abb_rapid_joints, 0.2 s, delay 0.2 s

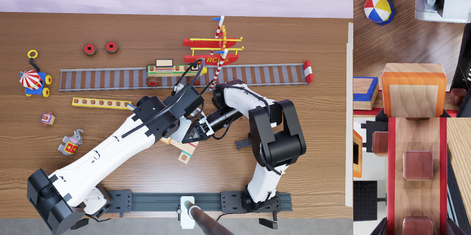R joints 16 116 65 -83 -72 -52, 192 -25 143, -48 85 -22, 21 -13 -97, 31. L joints -50 91 82 -69 -4 -19, 226 14 203, 21 -12 -97, -48 -88 0, 31. Camera 40 21 912, 28 -2 -96, 0 -100 2
T_ROB_R: MoveAbsJ [16.0,115.6,64.8,-83.2,-72.1,-52.4], vmax, fine, tool0;
T_ROB_R: g_MoveTo 31.3;
T_ROB_L: MoveAbsJ [-49.5,90.7,81.9,-68.6,-4.4,-19.0], vmax, fine, tool0;
T_ROB_L: g_MoveTo 30.9;

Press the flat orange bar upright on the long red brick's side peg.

T_ROB_R: g_MoveTo 0.0;
T_ROB_L: MoveAbsJ [-48.8,90.9,80.6,-66.8,-4.1,-18.3], vmax, fine, tool0;
T_ROB_L: g_MoveTo 0.0;
